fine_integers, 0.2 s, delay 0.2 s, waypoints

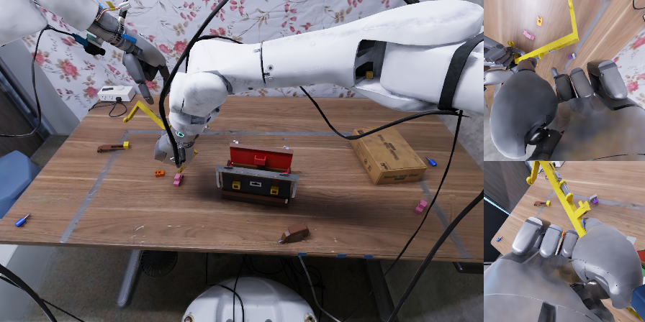R 555 193 150, 90 21 -38, 42 -62 66, 3, tips -34 -155 229, -35 -166 230, -13 -138 139, 5 -143 129, 24 -149 124. L 603 260 262, -27 8 -96, 92 -27 -28, 38, tips -58 144 226, -57 190 226, -25 148 130, -6 153 123, 13 163 111. Camera 39 18 617, 69 2 -73, 1 -100 -1
55484,19288,14966,20682,11648,15335,273,-3365,-15491,22940,-3494,-16617,23003,-1279,-13848,13920,492,-14344,12936,2405,-14890,12399,60293,25970,26171,-23187,-17396,2480,3759,-5808,14405,22579,-5702,19009,22581,-2481,14761,12998,-586,15256,12251,1258,16302,11105

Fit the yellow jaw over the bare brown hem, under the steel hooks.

55489,19745,14639,20585,11748,15339,0,-3387,-15448,22966,-3498,-16635,23012,-1280,-13851,13916,488,-14352,12928,2403,-14893,12395,60912,25669,24217,-23297,-16655,1476,4063,-5807,14407,22578,-5695,18993,22578,-2481,14762,12998,-586,15256,12251,1258,16302,11105
